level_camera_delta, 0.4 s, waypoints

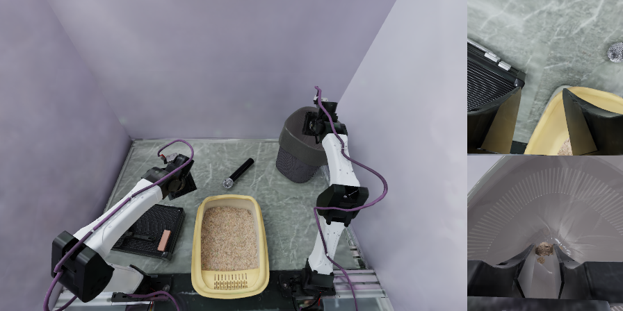R 363 594 647, 7 55 83, 100 1 -9, 27. L -187 691 367, -12 85 52, 91 -11 40, 59. Camera 858, 2 78 63, 100 -3 0

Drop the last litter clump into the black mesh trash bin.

R510529497490502501473 L500500499500499500499
